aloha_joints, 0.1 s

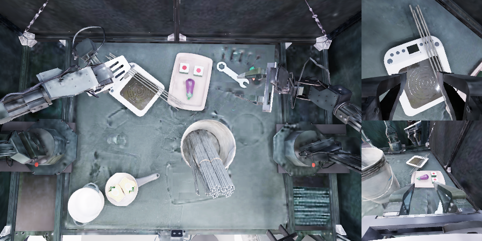R joints -71 -17 62 95 57 -132, 201 -205 164, 14 93 -34, 99 -14 1, 52. L joints 32 -6 26 17 58 -100, 230 194 146, 32 -4 -94, 52 -83 22, 43. Camera 3 -2 882, 12 -2 -99, 1 -100 2
[0.555, -0.097, 0.459, 0.304, 1.007, -1.752, 0.82, -1.237, -0.304, 1.083, 1.657, 0.988, -2.296, 0.99]

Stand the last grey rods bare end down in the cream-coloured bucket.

[0.698, 0.015, 0.398, 0.183, 0.989, -1.687, 0.83, -1.237, -0.304, 1.083, 1.657, 0.988, -2.296, 1.00]
